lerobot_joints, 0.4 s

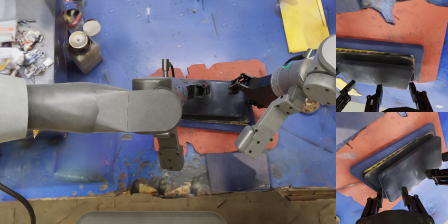R joints 46 54 -68 -96 -33 -23 53, 410 -181 55, 17 32 -93, 41 84 36, 35. L joints -75 15 110 -92 41 4 -51, 424 -74 56, 39 -27 -88, 10 96 -25, 51. Camera 143 -7 875, 27 -3 -96, -1 -100 3
{"right_j1.pos": 45.7, "right_j2.pos": 54.2, "right_j3.pos": -68.1, "right_j4.pos": -95.9, "right_j5.pos": -33.3, "right_j6.pos": -23.0, "right_j7.pos": 53.4, "right_grip.pos": 49, "left_j1.pos": -74.9, "left_j2.pos": 15.1, "left_j3.pos": 109.7, "left_j4.pos": -91.6, "left_j5.pos": 40.7, "left_j6.pos": 3.8, "left_j7.pos": -51.3, "left_grip.pos": 71}

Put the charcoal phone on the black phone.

{"right_j1.pos": 44.7, "right_j2.pos": 55.0, "right_j3.pos": -68.1, "right_j4.pos": -97.1, "right_j5.pos": -33.4, "right_j6.pos": -23.3, "right_j7.pos": 51.3, "right_grip.pos": 47, "left_j1.pos": -74.0, "left_j2.pos": 14.5, "left_j3.pos": 109.7, "left_j4.pos": -92.6, "left_j5.pos": 41.4, "left_j6.pos": 5.0, "left_j7.pos": -50.6, "left_grip.pos": 69}
